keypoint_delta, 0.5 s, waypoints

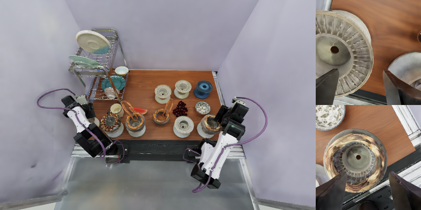R 393 713 317, 35 71 61, 86 0 -50, 57. L -466 828 385, -15 89 43, 95 1 32, 57. Camera 961, 1 86 50, 100 -1 0

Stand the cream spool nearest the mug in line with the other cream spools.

R500500500496500502504500498 L494543508512505490503507487
